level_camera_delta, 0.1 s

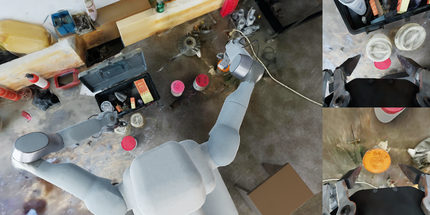R 452 1296 589, 12 98 14, -78 0 63, 101. L -271 1255 134, 0 100 0, 99 0 16, 100. Camera 1476, 0 98 20, 100 0 0

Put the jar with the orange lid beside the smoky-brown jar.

R508501510501497499500 L500500500500500500501
